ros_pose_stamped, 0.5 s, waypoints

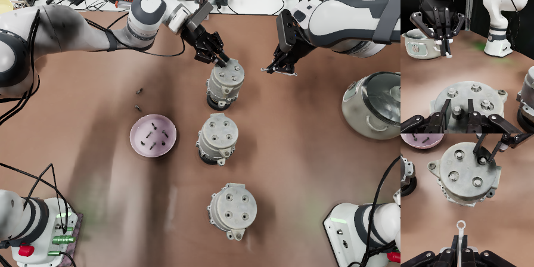R 486 -225 225, 3 37 -93, 100 1 3, 7. L 527 -64 209, -49 -77 -40, -86 51 7, 27. Camera -2 20 838, 37 -1 -93, 2 -100 2
right_pose: {position: {x: 0.4859, y: -0.2248, z: 0.2245}, orientation: {x: -0.689, y: -0.700, z: -0.143, w: 0.122}}
right_gripper: {position: 0.0073}
left_pose: {position: {x: 0.5271, y: -0.0636, z: 0.2094}, orientation: {x: 0.433, y: -0.717, z: 0.244, w: 0.489}}
left_gripper: {position: 0.0272}

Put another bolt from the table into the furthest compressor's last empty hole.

right_pose: {position: {x: 0.4859, y: -0.2248, z: 0.2245}, orientation: {x: -0.689, y: -0.700, z: -0.144, w: 0.122}}
right_gripper: {position: 0.0000}
left_pose: {position: {x: 0.5451, y: -0.0277, z: 0.2382}, orientation: {x: 0.447, y: -0.701, z: 0.266, w: 0.489}}
left_gripper: {position: 0.0273}
